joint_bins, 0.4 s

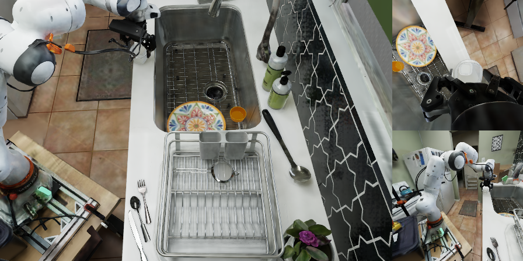R joints -26 29 27 -89 -13 104 -6, 56 634 39, 2 -17 -98, -99 -17 1, 89. Camera 752 -11 965, -27 43 -86, 84 54 0

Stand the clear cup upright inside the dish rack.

129 128 127 129 129 127 129 139
